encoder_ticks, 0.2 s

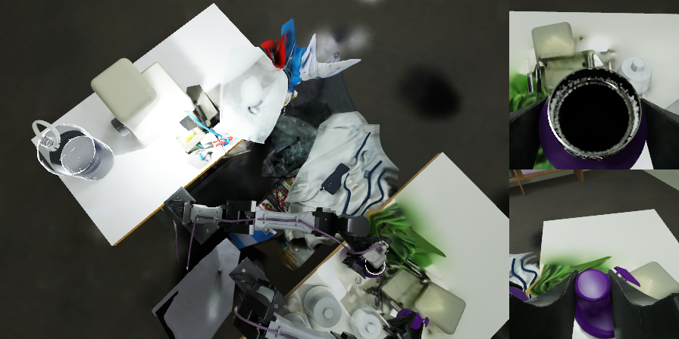R joints -66 79 69 8 -54 0, 288 -489 356, 98 -20 -1, -20 -98 -2, 29. L joints -48 130 113 6 46 6, 332 -356 234, -7 -99 -13, -100 6 3, 87. Camera 153 -1 1256, 12 12 -99, 72 -69 0
1302,2944,2838,2141,1430,2051,29,1504,3526,3334,2119,2566,2112,87

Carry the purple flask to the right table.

1320,2945,2852,2107,1382,2030,0,1551,3426,3164,2332,2604,2022,87
